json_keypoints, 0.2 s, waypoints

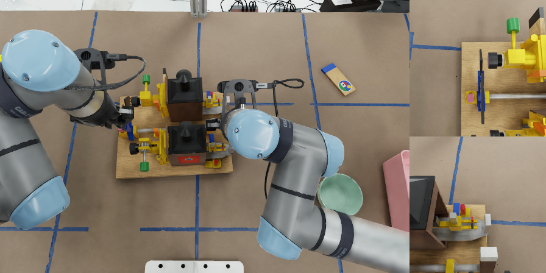R 473 -94 140, 47 1 -88, 4 -100 1, 37. L 437 195 209, 13 1 -99, 5 -100 0, 22. Camera 187 -18 796, 35 -1 -94, 0 -100 1
{"right": {"points": [417.0, -95.1, 245.8, 471.8, -65.7, 139.3, 474.1, -122.2, 139.9]}, "left": {"points": [420.7, 193.5, 328.2, 437.8, 173.9, 209.2, 435.7, 215.9, 209.3]}}

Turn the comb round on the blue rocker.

{"right": {"points": [416.6, -95.0, 246.2, 472.0, -65.3, 140.0, 474.2, -122.3, 140.5]}, "left": {"points": [446.7, 194.8, 287.7, 464.3, 175.4, 168.7, 462.5, 217.1, 169.0]}}
